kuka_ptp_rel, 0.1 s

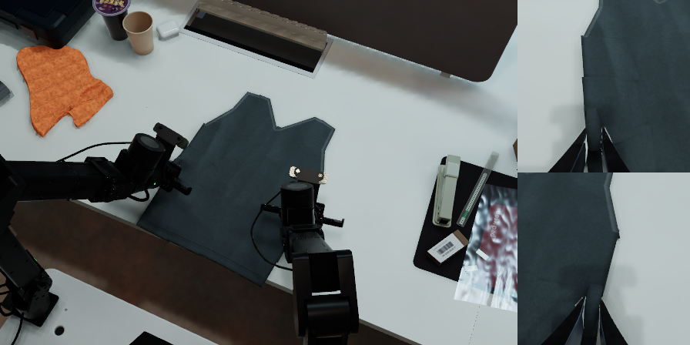R joints 29 110 56 8 12 13, 428 -103 22, 68 16 -72, 20 -98 -2, 13. L joints -22 89 41 3 -12 -6, 378 189 58, 70 -7 -71, -15 -99 -6, 13. Camera -189 -271 1253, 46 21 -87, 42 -91 1

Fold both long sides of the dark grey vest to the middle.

R: PTP_REL {A1 -0.33, A2 -0.11, A3 -0.54, A4 0.81, A5 -0.64, A6 -0.02}
R: GRIP(0.0)
L: PTP_REL {A1 -1.38, A2 0.04, A3 1.50, A4 -2.02, A5 -1.75, A6 -0.15}
L: GRIP(0.0)
